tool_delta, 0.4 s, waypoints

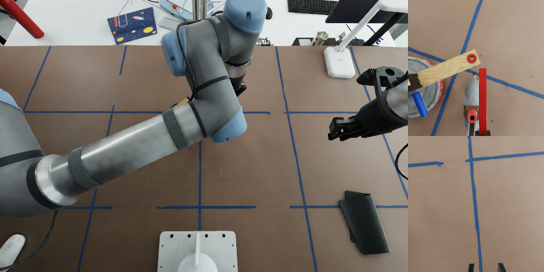R 391 466 174, 0 100 0, 100 0 -10, 30. L 68 516 312, -1 100 1, 94 1 34, 8. Camera 696, 1 94 35, 100 -1 0

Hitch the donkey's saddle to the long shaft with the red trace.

R500500498500500500500 L507496503501496500492
